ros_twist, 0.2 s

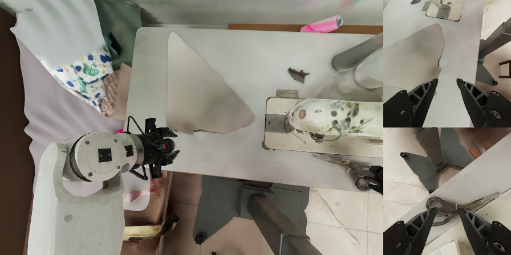R 307 -105 47, -1 0 -100, 62 78 0, 47. L 370 473 111, 10 -42 -90, -98 -21 -1, 40. Camera 380 379 599, 9 9 -99, 7 -99 -9

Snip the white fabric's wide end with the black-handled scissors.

right_twist: {linear: {x: -0.040, y: -0.041, z: 0.174}, angular: {x: 0.00, y: 0.00, z: 0.00}}
right_gripper: {position: 0.048}
left_twist: {linear: {x: 0.000, y: 0.000, z: 0.000}, angular: {x: 0.00, y: 0.00, z: 0.00}}
left_gripper: {position: 0.041}
